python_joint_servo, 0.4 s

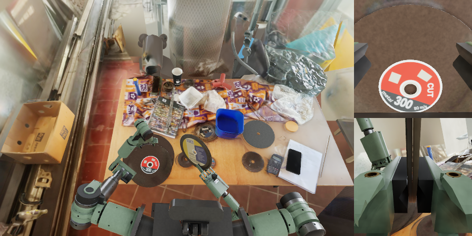R joints 68 -104 -103 -98 131 32 -124, 314 -62 177, 72 68 16, 69 -67 -27, 6. L joints 41 93 -70 -95 -27 130 -64, 466 276 93, 6 1 -100, 23 -97 0, 74. Camera -99 43 1364, 53 3 -85, 4 -100 -1
right.servo_j([1.184, -1.818, -1.802, -1.708, 2.284, 0.552, -2.165])
right.gripper.move(0.006)
left.servo_j([0.719, 1.620, -1.220, -1.653, -0.466, 2.273, -1.115])
left.gripper.move(0.074)

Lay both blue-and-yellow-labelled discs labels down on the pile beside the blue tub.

right.servo_j([1.110, -1.831, -1.633, -1.819, 2.230, 0.555, -2.427])
right.gripper.move(0.000)
left.gripper.move(0.075)
